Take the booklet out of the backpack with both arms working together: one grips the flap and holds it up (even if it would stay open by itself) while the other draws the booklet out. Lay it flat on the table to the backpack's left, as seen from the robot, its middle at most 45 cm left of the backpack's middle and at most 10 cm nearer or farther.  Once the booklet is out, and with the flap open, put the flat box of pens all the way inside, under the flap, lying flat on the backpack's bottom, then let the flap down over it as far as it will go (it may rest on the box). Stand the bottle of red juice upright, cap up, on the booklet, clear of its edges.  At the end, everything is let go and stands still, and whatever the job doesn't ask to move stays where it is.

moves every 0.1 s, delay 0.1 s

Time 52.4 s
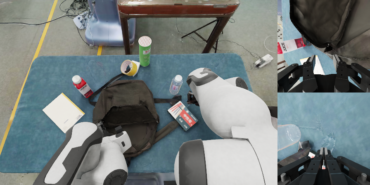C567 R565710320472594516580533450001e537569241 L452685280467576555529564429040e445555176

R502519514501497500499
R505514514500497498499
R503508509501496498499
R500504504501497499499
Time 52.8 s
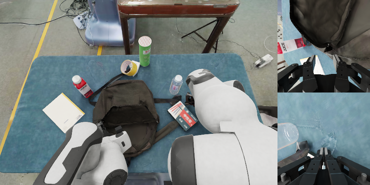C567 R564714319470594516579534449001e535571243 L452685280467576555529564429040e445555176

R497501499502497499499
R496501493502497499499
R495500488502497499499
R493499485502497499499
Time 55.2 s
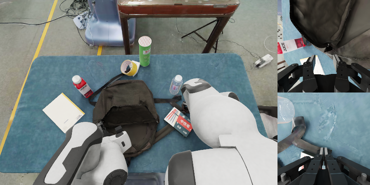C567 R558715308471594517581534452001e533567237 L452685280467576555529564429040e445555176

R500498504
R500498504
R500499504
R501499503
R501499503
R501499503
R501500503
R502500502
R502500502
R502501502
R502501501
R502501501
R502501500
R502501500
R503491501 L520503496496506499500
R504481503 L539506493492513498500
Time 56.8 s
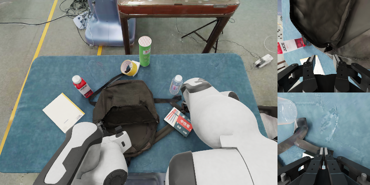C567 R558714309471594517581534453001e534567236 L452685280467576555528564429040e444554176

R505471504 L557509490488518497500
R503464505 L567511489485520495500
R500470495498513504514 L569513491483521495500
R499479483495524505510 L569515493482521495500
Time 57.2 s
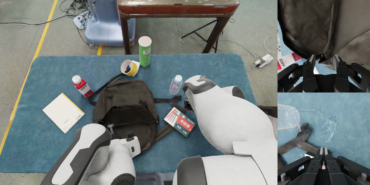C567 R561708311473595517582532452001e536565234 L466687277477581554515558420040e442554179

R499489471492531506510 L568516494481521495500
R500495464491534506500 L568516494481521494500
R499497462490535506500 L568515496481521494500
R500496463490536506500 L568514499482521494500
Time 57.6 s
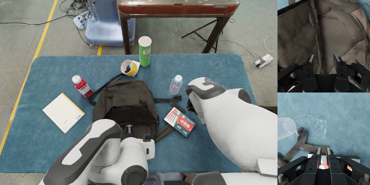C567 R563704307474595519562531428011e540561228 L485690274490589544498544410040e440552191

R499495464491536507500 L569513506483521495500
R499494466492537507500 L570512511483521494500
R498494466492536508500 L572511517483521494500
R498494466492537508500 L573511521483521495500
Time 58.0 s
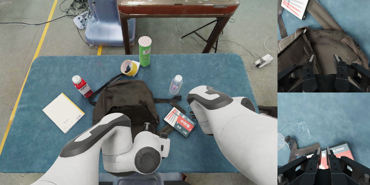C567 R566704299478596519530525408011e544557222 L504692275501595531479531407040e441554205

R497495466492537508500 L572513526483521495500
R496495466492537508500 L573514529483521495500
R495496466493537509500 L566514538483520494500
R494495467494537510500 L558513546482520494500
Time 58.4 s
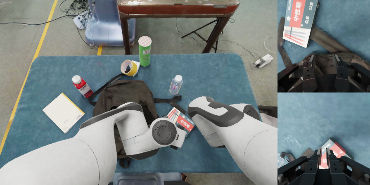C567 R569703291483597517493516402011e553554214 L523695280509598516458518411040e444560223

R496495467494537510500 L542513557482520493500
R498494468494537509500 L530512564482520493500
R499494471495534508500 L515511564483518492500
R499495473495530506500 L505509560484516492500
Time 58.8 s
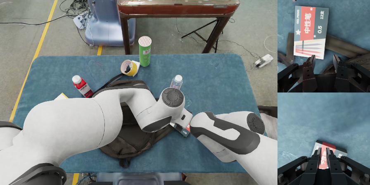C567 R570702283483597516456507410011e563553206 L532699294511599499440506420040e442572243

R498497478496523505500 L502505547487512493500
R497498481497518504500 L502501536490509493500
R495499486498512503500 L506497521493506494500
R494500490499507503500e508500487 L508494511495503495500
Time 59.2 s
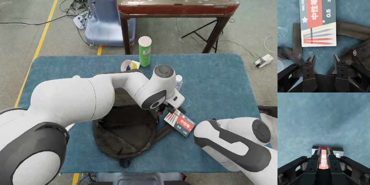C567 R571701278483597516436502423011e565552200 L529703308513598487431499428040e437583256

R493500492499504502500e508501490 L508492505497502495500
R493501493499502502500 L507491504497501496500
R492501493 L505491505498501496500
R491501493 L504492506498501496500
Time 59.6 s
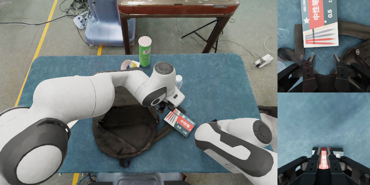C567 R572701277484597516434501425011e565552198 L531703308514598484430499429040e437585258

R492501494 L502494506498500497500
R494500496 L501496504
R497499498 L500499501
hold
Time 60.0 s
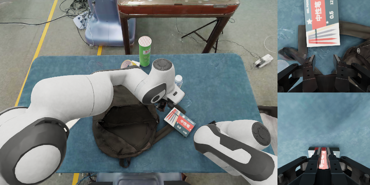C567 R570701275482597515433499426011e566553197 L531701310516597483429500429040e436585258

L501502498
R503500501 L501501499
R503501500
R503501500
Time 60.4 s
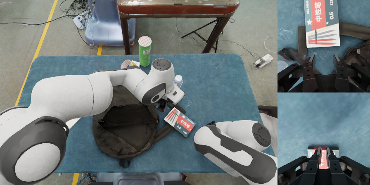C567 R569701275481597516433499426011e567553196 L532701310517597482429499429040e436586258

R502501501
R502501501
R502501501
R502501501
R502501500
R502501500
R502501500
R502501500
R502501500
R502501500
R502501500
R502508501 L500507499
R502514501 L501513499
R501521501 L502520499
R500525502 L502526499
